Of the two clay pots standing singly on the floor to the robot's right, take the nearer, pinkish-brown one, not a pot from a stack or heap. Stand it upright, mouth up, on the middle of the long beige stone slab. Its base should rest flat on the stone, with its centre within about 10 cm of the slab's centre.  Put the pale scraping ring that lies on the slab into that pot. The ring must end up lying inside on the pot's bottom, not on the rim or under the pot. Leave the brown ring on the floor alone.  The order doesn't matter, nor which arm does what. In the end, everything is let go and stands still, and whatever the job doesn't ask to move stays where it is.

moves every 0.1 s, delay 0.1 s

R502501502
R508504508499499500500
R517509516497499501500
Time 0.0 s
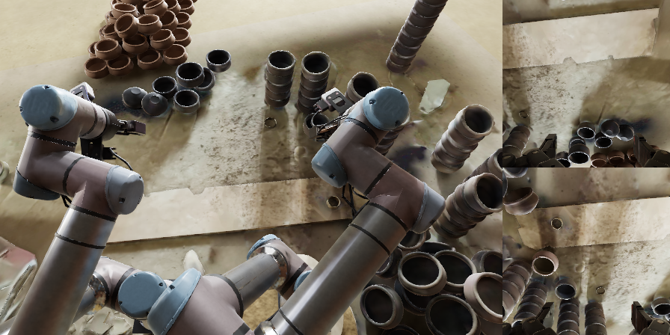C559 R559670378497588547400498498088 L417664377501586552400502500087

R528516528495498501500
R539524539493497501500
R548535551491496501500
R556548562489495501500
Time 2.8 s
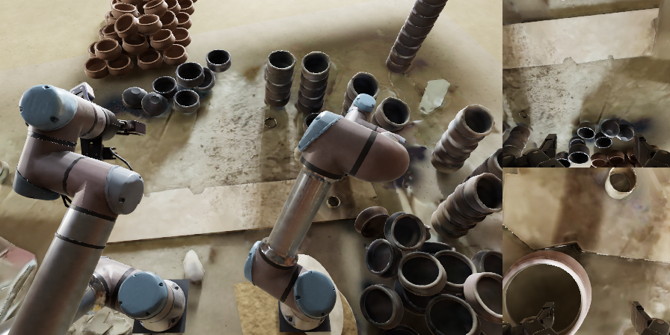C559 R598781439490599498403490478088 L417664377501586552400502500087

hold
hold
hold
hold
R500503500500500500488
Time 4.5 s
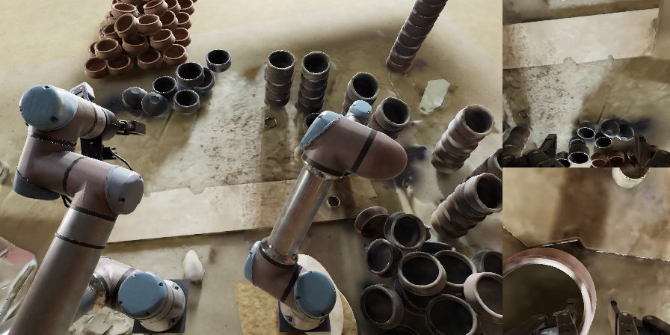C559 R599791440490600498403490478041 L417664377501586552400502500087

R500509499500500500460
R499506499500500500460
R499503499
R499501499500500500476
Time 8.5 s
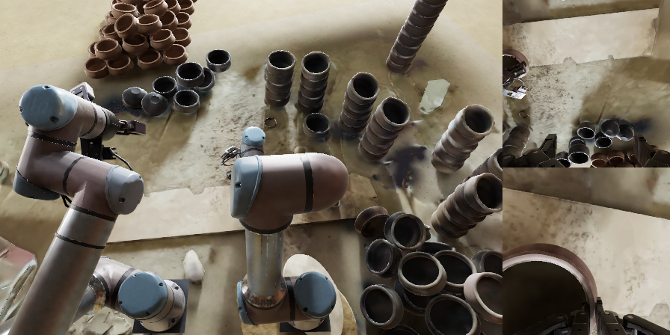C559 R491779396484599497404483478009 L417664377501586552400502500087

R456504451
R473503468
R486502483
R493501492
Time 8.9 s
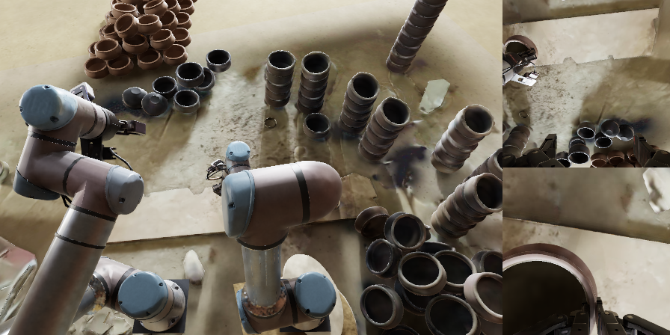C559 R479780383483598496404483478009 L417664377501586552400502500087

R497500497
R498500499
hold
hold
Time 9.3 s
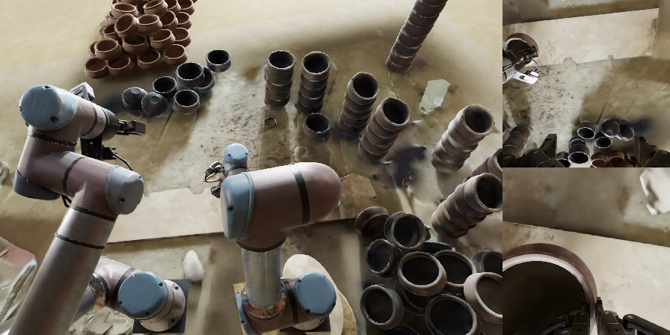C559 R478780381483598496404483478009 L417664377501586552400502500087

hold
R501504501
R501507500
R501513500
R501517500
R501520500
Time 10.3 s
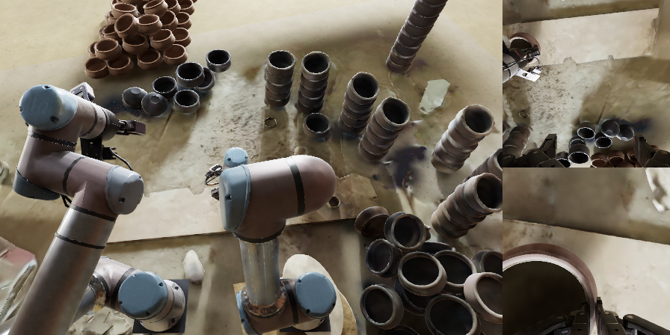C559 R478786381483598497404483478009 L417664377501586552400502500087

R501505500499500501527
R501503500499500501527
R501501500500500500527
R501494500500500499524
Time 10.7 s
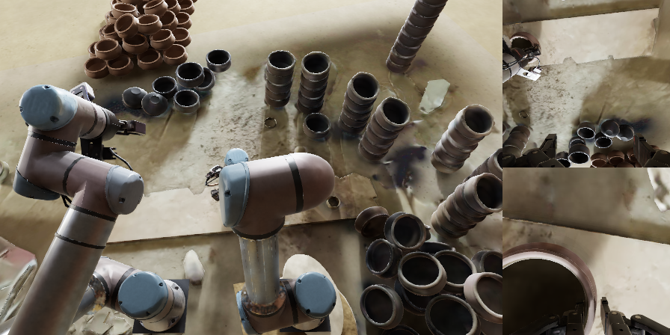C559 R478787382482598496404482478029 L417664377501586552400502500087

R501488500500500499511
R510472500500500497530
R518458500501500496529
R536450501501500494529
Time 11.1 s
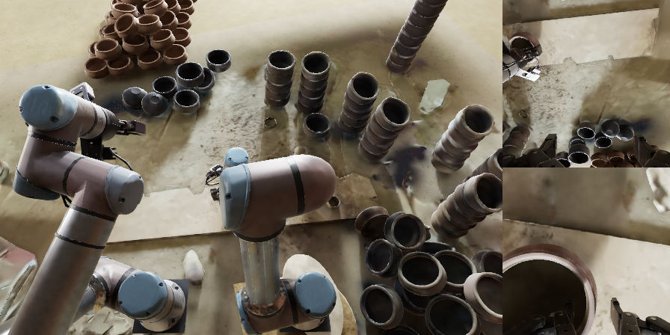C559 R479784381483599496404483478046 L417664377501586552400502500087

R552447502502500493528
R558450502502500493519
R560455500501500493515
R546468499501500495507
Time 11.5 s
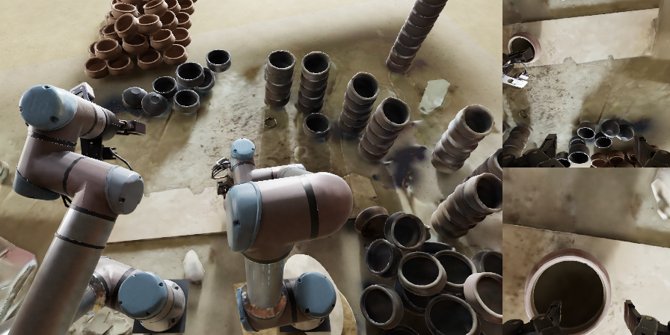C559 R489772382488599498403488478075 L417664377501586552400502500087

R531479499500500497506
R518488499
R509494499
R505497499
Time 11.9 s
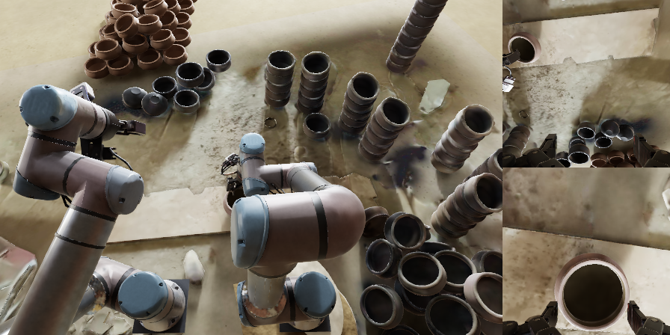C559 R497766383491600498403491477081 L417664377501586552400502500087

R502498500
R501499500
hold
R506502503
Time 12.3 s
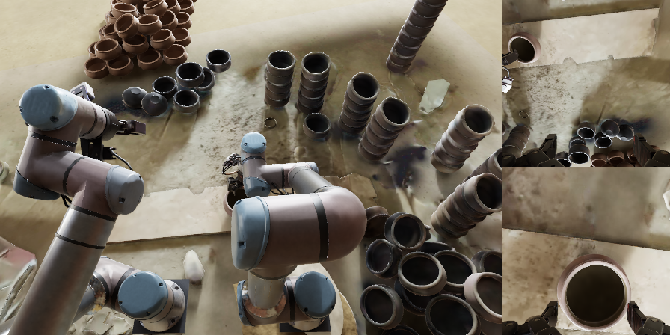C559 R498766382491600498403491477081 L417664377501586552400502500087

R522507512501500499500
R548516523
R579526534502500498500
R611535539503500497500
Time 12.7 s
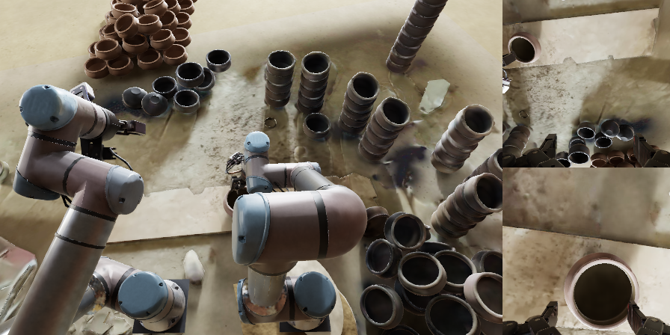C559 R503767385492600498403492477081 L417664377501586552400502500087

R595530531502500497500
R615536526502500497500
R632541517501500496500
R609534511501500497500
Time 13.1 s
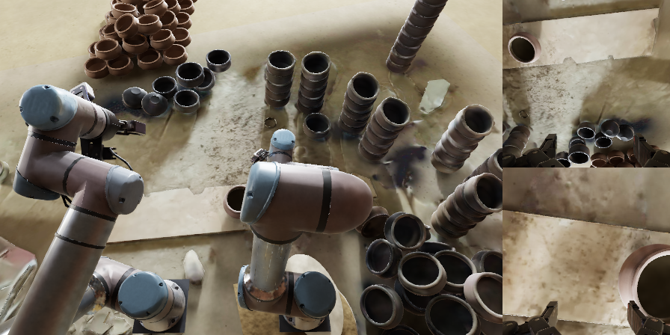C559 R528775394494600500403495477081 L417664377501586552400502500087

R625539501501500497500
R633541489500500497500
R606533488
R611535478499500497500
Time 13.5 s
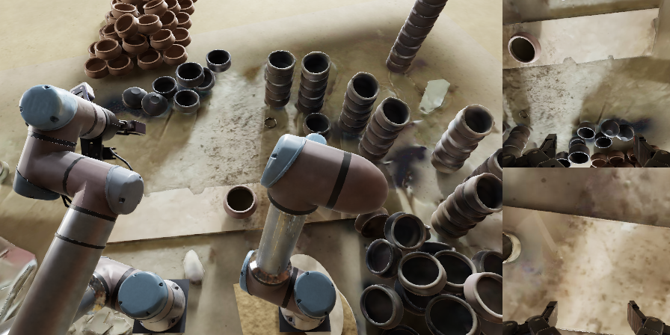C559 R558783396497600501403497477081 L417664377501586552400502500087

R605534471
R597532468
R579527471499500498500
R553519478
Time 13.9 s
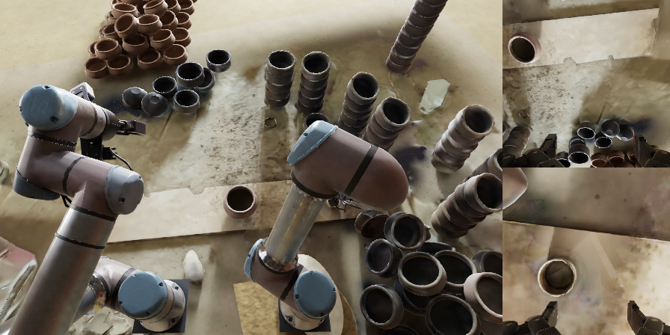C559 R583791391499600500403499477081 L417664377501586552400502500087

R531512486
R516507493
R507504496
R503502499
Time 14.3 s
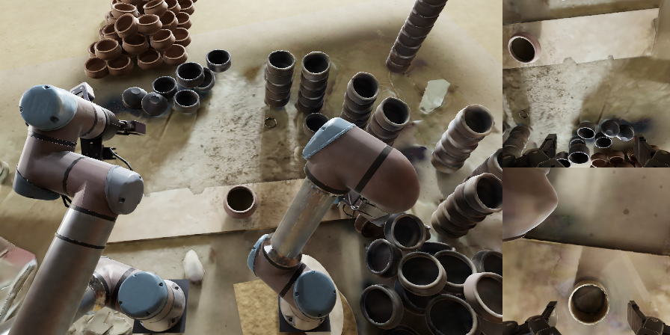C559 R594795388500600500403500477081 L417664377501586552400502500087

hold
hold
hold
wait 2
R499502501500500500489
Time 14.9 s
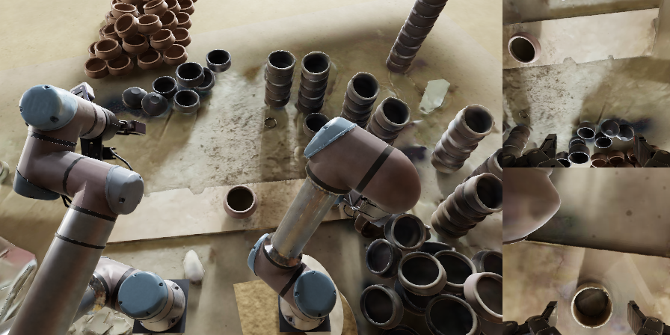C559 R594795387500600500403500477081 L417664377501586552400502500087

R500504501500500500489
R500507500500500500489
R501510500
R501510500
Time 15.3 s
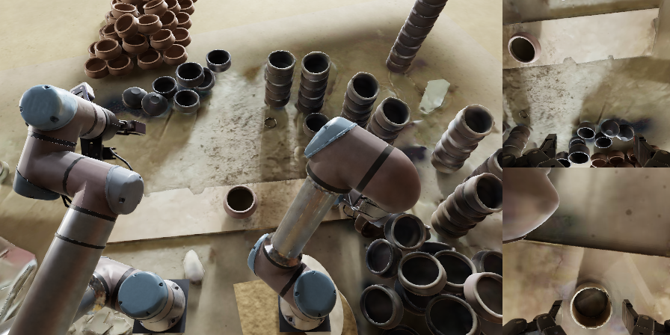C559 R594796387500600500403500477070 L417664377501586552400502500087

R501510500
R501510500
R501509500
R501508500
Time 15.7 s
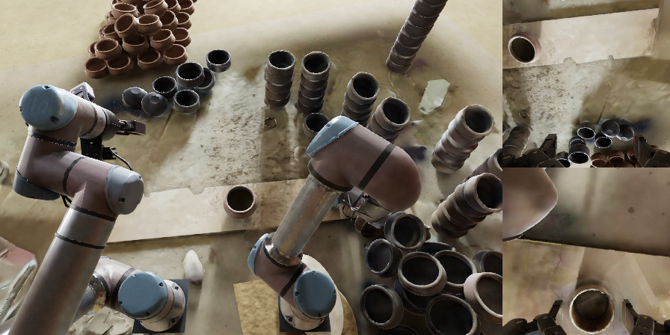C559 R594798387500600500403500477070 L417664377501586552400502500087

R501507500
R501504500500500500460
R501503500501500500460
R501501500501500500460
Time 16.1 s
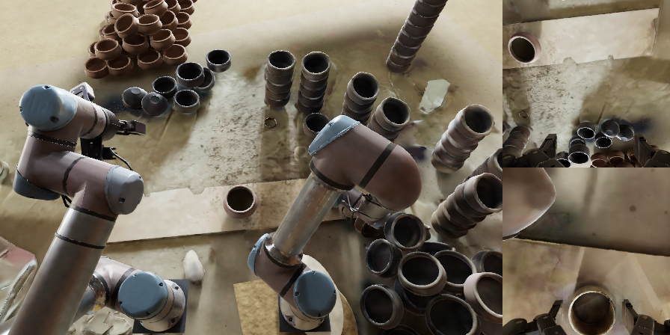C559 R594800387500600500403500477070 L417664377501586552400502500087

R501499500
R500498500500500500460
R500495499500500500460
R498489499500500500460
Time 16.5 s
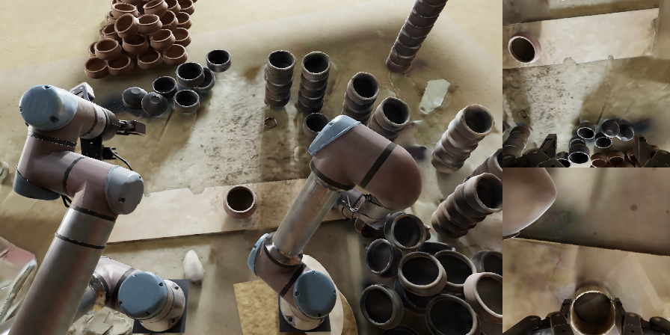C559 R594800387500600500403500477051 L417664377501586552400502500087

R497484499500500500460
R482474499
R469466500
R452458500
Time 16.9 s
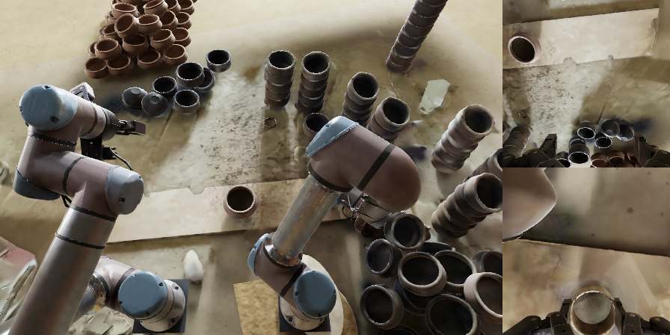C559 R593797387500600500403500477051 L417664377501586552400502500087

R440454500
R432451500
R428450499
R431453499
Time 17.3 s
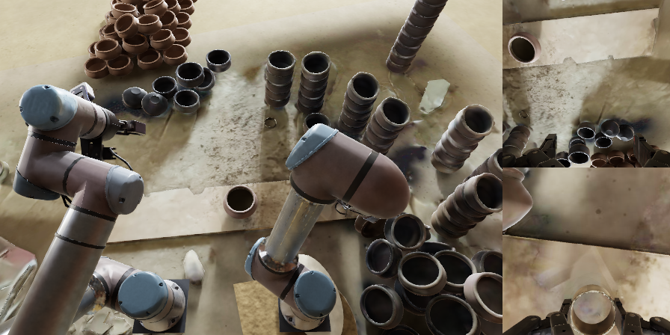C559 R580786387500600500403501477051 L417664377501586552400502500087

R436457499
R453468499
R469479499
R482488499
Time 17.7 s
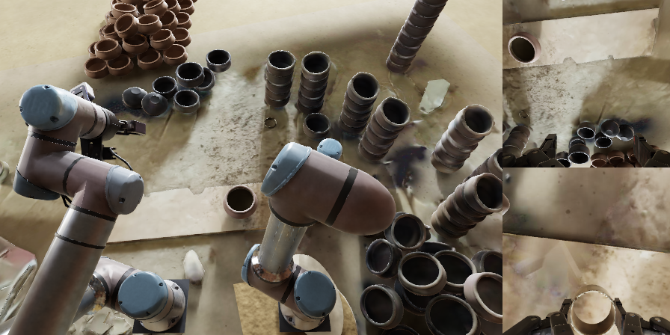C559 R565776387500600500403501477051 L417664377501586552400502500087

R491494499
R496497499
R498498499
hold
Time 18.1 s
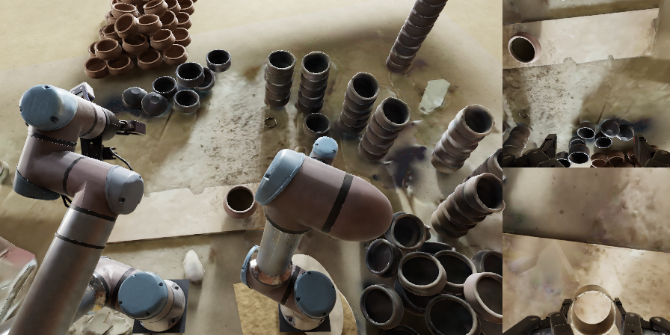C559 R562774386500600500403501477051 L417664377501586552400502500087

hold
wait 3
R493501503
R474502509
R444503516
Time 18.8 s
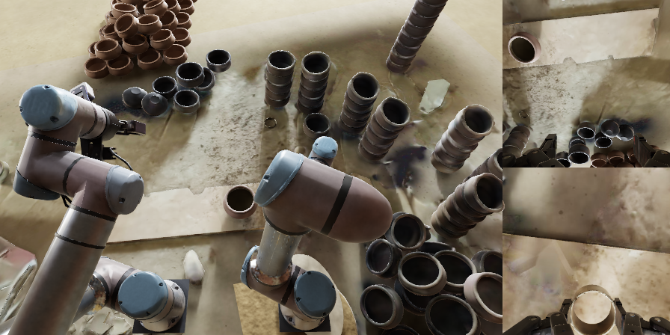C559 R562774386500600500403500477051 L417664377501586552400502500087

R411503521
R379504521
R398503515
R382504507
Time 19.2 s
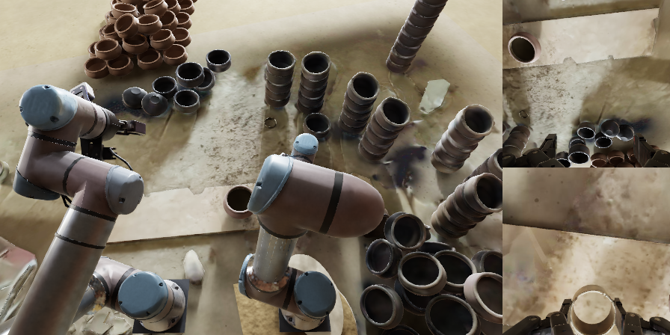C559 R543774390500600500403500477051 L417664377501586552400502500087

R374505497
R398504495
R394504488
R403504483
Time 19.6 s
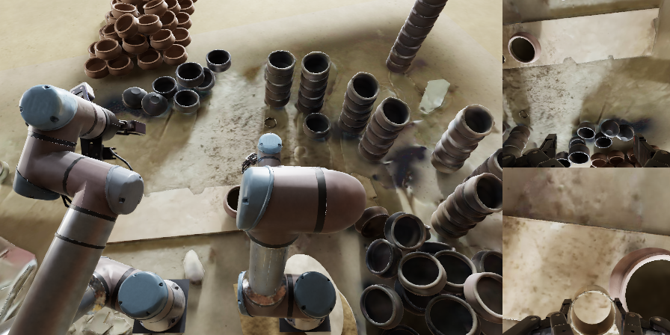C559 R516775390500600500403500477051 L417664377501586552400502500087

R419503483
R442502486
R464502491
R481501495
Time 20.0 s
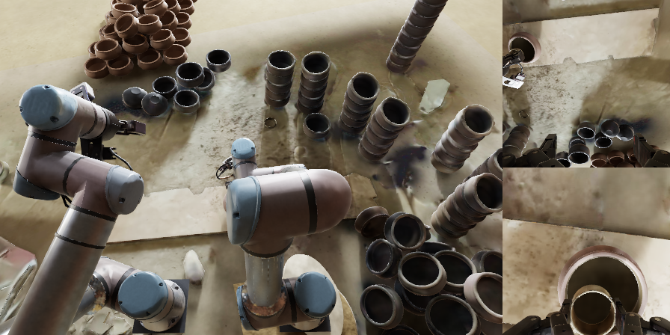C559 R495776385500600500403500477051 L417664377501586552400502500087

R490501498
R495500500
R498500500
hold
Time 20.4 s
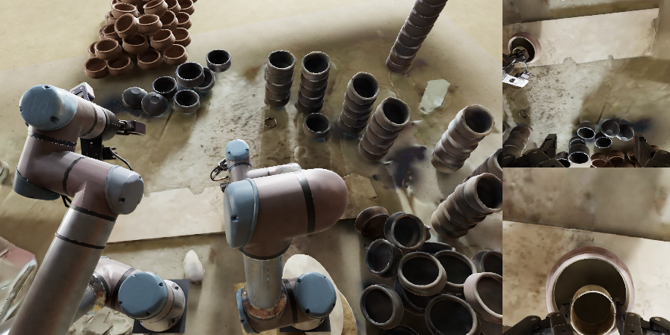C559 R493776385500600500403500477051 L417664377501586552400502500087

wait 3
R501504499
R502508498
R503513497
R503517495
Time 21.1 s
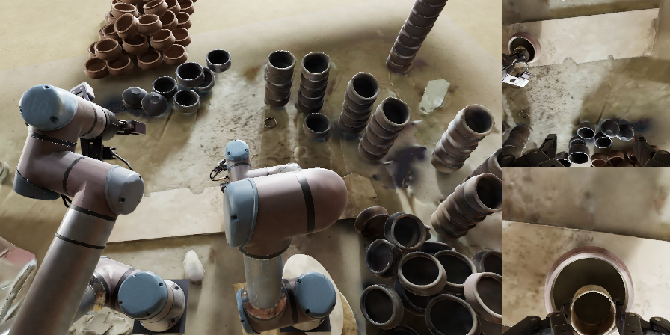C559 R493777385500600500403500477051 L417664377501586552400502500087

R504520496
R503522496
R503523497
R502523498
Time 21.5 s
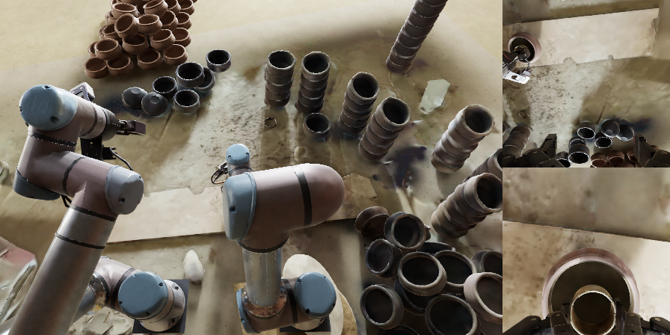C559 R493781384500600500403500477051 L417664377501586552400502500087

R501523498
R501524499
R501524499
R501523499
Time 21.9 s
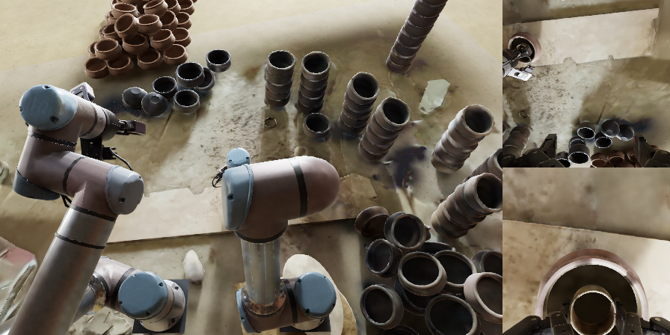C559 R493787383500600500403500477051 L417664377501586552400502500087

R501519499
R501514499
R501509499500500500514
R501505500500500500511
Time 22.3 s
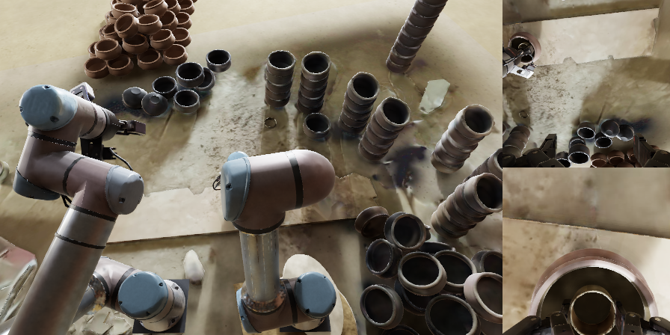C559 R493791383500600500403500477051 L417664377501586552400502500087

R501502500500500500511
R501500500500500500511
R501493500500500500507
R500485499
